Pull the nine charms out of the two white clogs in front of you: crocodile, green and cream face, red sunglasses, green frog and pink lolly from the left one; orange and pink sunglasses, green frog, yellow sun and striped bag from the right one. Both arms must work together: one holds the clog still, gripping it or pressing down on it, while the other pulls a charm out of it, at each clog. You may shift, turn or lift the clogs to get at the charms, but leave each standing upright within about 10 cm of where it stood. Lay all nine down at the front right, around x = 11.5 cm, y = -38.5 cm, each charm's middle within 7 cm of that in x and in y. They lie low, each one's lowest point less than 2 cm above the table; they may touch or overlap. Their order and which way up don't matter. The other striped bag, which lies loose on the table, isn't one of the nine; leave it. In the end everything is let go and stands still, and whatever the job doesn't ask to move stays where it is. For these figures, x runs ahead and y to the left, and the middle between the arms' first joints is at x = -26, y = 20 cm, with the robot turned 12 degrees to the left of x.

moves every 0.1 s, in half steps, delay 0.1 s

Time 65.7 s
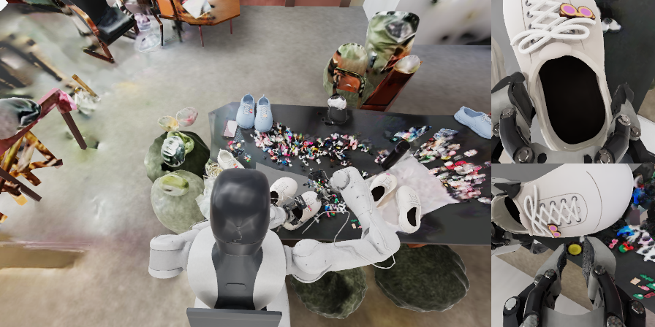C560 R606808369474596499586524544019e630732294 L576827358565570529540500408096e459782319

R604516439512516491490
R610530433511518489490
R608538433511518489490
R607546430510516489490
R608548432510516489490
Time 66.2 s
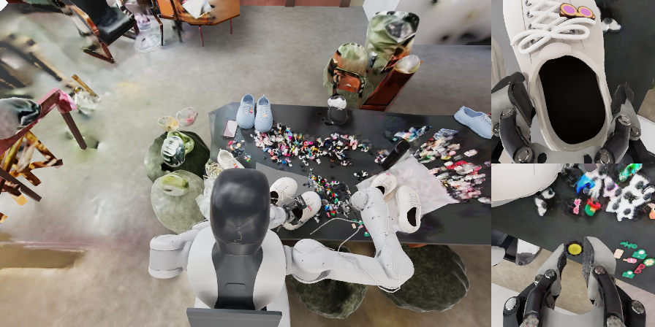C560 R633815355484598515593511534019e631727275 L576827359565570529540500408096e459782319

R606550432508518490490
R604552433508518490490
R590556443508514492490e498482492
R575558449506512492490e502486506
R553558459499506496490
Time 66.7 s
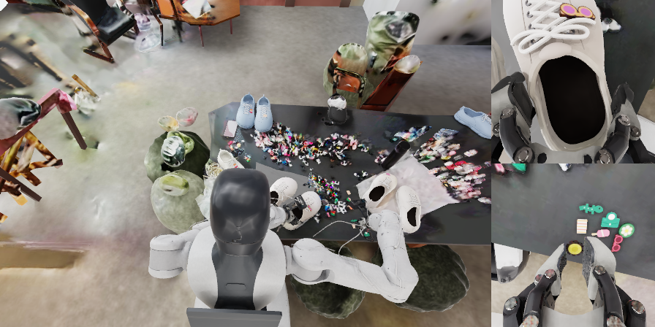C560 R657828342494596526598500522019e630724268 L576827359565570529540500408096e459782319

R533558470
R519544487
R511534489
R505518495500500500518
R501506496500500500518
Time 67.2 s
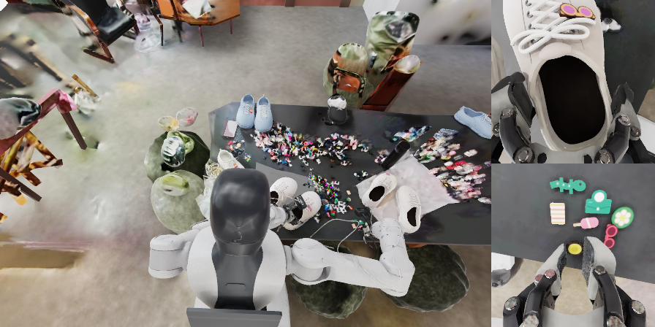C560 R662838338494597525598500521020e631726273 L576827359565570529540500408096e459782319

R499500498499500498514
hold
hold
hold
hold
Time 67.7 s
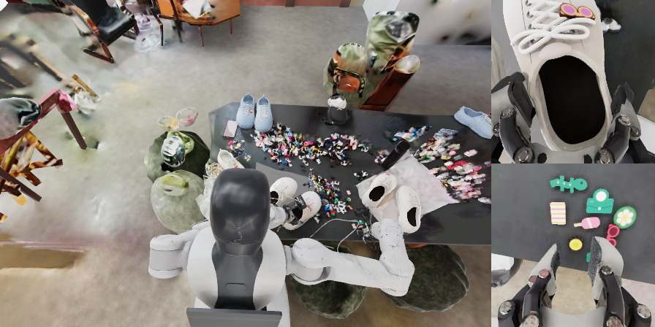C560 R662838338495597525598500521036e630725271 L576827359565570529540500408096e459782319

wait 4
R492476502
R483452507
R462432521503496503494
R444426530504492507494
R417428539503486512500
R398434546504482514500
